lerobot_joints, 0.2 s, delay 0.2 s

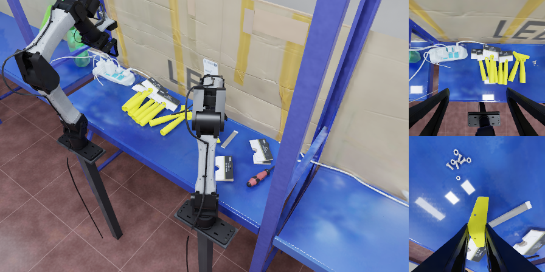R joints 30 115 89 -65 0 -23, 324 -126 56, -1 -2 -100, 80 -60 0, 29. L joints 12 77 97 -84 6 11, 275 352 294, 45 -1 -89, 0 -100 1, 98. Camera -453 -613 1002, 57 39 -73, 56 -83 0
{"right_j1.pos": 29.9, "right_j2.pos": 115.0, "right_j3.pos": 88.5, "right_j4.pos": -64.8, "right_j5.pos": 0.5, "right_j6.pos": -23.3, "right_grip.pos": 29, "left_j1.pos": 12.1, "left_j2.pos": 77.0, "left_j3.pos": 96.7, "left_j4.pos": -83.5, "left_j5.pos": 5.9, "left_j6.pos": 11.0, "left_grip.pos": 100}

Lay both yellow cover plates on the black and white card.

{"right_j1.pos": 30.6, "right_j2.pos": 112.9, "right_j3.pos": 85.6, "right_j4.pos": -64.8, "right_j5.pos": 0.2, "right_j6.pos": -21.7, "right_grip.pos": 18, "left_j1.pos": 12.1, "left_j2.pos": 77.0, "left_j3.pos": 96.7, "left_j4.pos": -83.5, "left_j5.pos": 5.9, "left_j6.pos": 11.0, "left_grip.pos": 100}
